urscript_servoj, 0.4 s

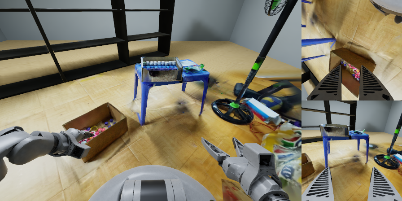R joints -128 4 9 -164 4 -18 5, 334 -275 535, 93 -4 -37, -2 -100 4, 118. L joints 119 77 -38 -139 33 23 -42, 417 324 416, 58 -5 -81, -73 41 -55, 54. Base. Camera 42 22 970, 79 -3 -61, -2 -100 2
servoj([-2.2285, 0.0635, 0.1567, -2.8579, 0.0706, -0.3098, 0.0817]) # right
rq_move(3) # right
servoj([2.0820, 1.3480, -0.6654, -2.4228, 0.5819, 0.4000, -0.7406]) # left
rq_move(140) # left
set_base([0.000, 0.000, 0.0000])

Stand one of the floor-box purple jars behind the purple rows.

servoj([2.0095, 1.4700, -0.6556, -2.2136, 0.6902, -0.0225, -0.7947]) # left
rq_move(138) # left
set_base([0.000, 0.000, 0.0001])
